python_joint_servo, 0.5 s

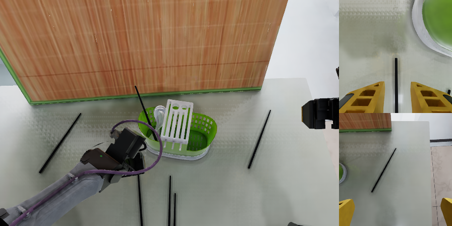R joints -13 77 99 -83 -5 -11, 275 -358 315, 49 -2 -87, -1 -100 1, 93. L joints -38 87 49 -34 -4 -42, 253 126 56, 30 -15 -94, 5 -98 17, 25. Camera 32 22 849, 44 -2 -90, -5 -100 -1
right.servo_j([-0.226, 1.340, 1.724, -1.451, -0.090, -0.190])
right.gripper.move(0.093)
left.servo_j([-0.662, 1.512, 0.857, -0.587, -0.065, -0.725])
left.gripper.move(0.025)

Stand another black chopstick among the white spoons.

left.servo_j([-0.670, 1.526, 0.868, -0.616, -0.071, -0.741])
left.gripper.move(0.026)
